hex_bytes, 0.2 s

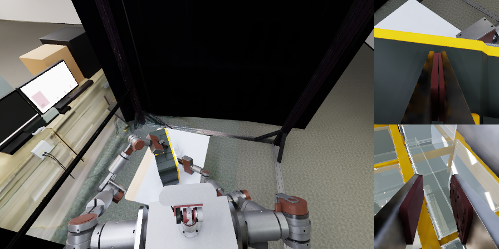R -115 1291 745, -76 31 56, 12 93 -36, 22. L -192 1057 732, 61 73 30, 44 0 -90, 0. Camera 1387, -2 74 67, 100 3 0

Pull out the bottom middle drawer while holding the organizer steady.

87D8087B5800800800C58800800800800800800FFF
